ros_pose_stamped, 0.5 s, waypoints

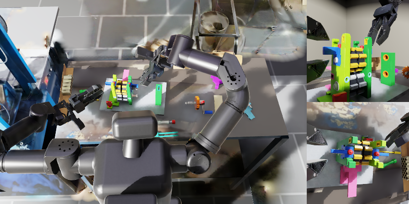R 461 -30 193, 4 48 -88, 100 -6 1, 28. L 442 191 155, 61 -79 1, 0 0 -100, 38. Camera -323 -65 1276, 52 -1 -85, -2 -100 0
right_pose: {position: {x: 0.4612, y: -0.0303, z: 0.1927}, orientation: {x: -0.705, y: -0.665, z: -0.182, w: 0.166}}
right_gripper: {position: 0.0278}
left_pose: {position: {x: 0.4421, y: 0.1907, z: 0.1547}, orientation: {x: -0.227, y: 0.668, z: -0.671, w: 0.228}}
left_gripper: {position: 0.0381}

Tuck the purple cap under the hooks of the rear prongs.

right_pose: {position: {x: 0.4829, y: -0.1164, z: 0.1786}, orientation: {x: -0.620, y: -0.762, z: -0.148, w: 0.113}}
right_gripper: {position: 0.0374}
left_pose: {position: {x: 0.4140, y: 0.2317, z: 0.1543}, orientation: {x: -0.230, y: 0.667, z: -0.670, w: 0.233}}
left_gripper: {position: 0.0392}
